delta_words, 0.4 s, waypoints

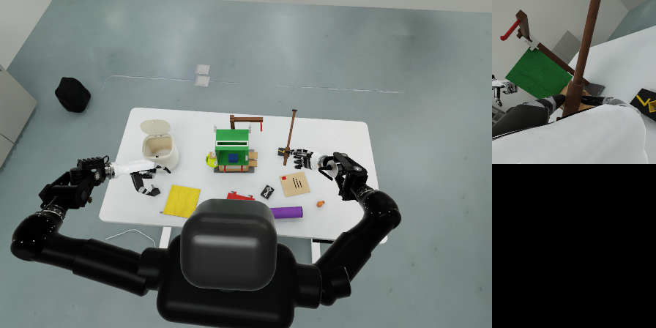R 165 1024 601, -91 7 41, 32 76 57, 16, tips -25 136 200, -33 172 214, -39 127 163, -60 130 156, -82 134 150. L -320 942 416, 66 58 -48, 52 10 85, 91, tips 26 92 187, 23 213 189, 37 127 148, 58 132 141, 79 136 135. Camera 1099, -1 88 47, 100 1 0

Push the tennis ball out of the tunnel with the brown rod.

R left 22 up 18 near 5 tipnear 9 cw 13 tipleft 20 close 16t500500500i500500500
